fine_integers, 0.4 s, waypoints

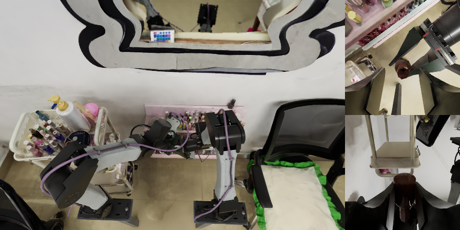R 278 -9 100, -6 93 -35, -100 -6 1, 29. L 277 -9 148, 56 -39 -73, -58 -82 0, 54. Camera -97 -41 950, 55 1 -83, 3 -100 0
27846,-893,9968,-15208,14388,10597,2850,27714,-914,14847,26014,-8306,10338,5431

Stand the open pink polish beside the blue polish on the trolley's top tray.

27846,-894,9967,-15216,14398,10586,0,27625,-1152,14905,25963,-8234,10360,5448
